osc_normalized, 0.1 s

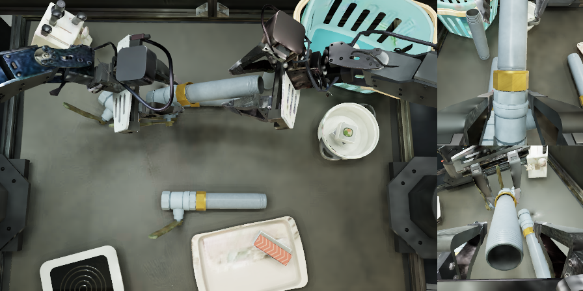R 193 -35 196, 5 86 -50, 96 -18 -21, 58. L 193 59 148, -1 -80 -59, -100 0 1, 37. Camera 15 -5 734, 15 -2 -99, 1 -100 2

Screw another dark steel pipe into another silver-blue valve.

[0.000, 0.000, 0.000, 0.000, 0.016, -0.015, -0.81, 0.000, 0.000, 0.000, 0.000, 0.000, 0.000, 1.00]
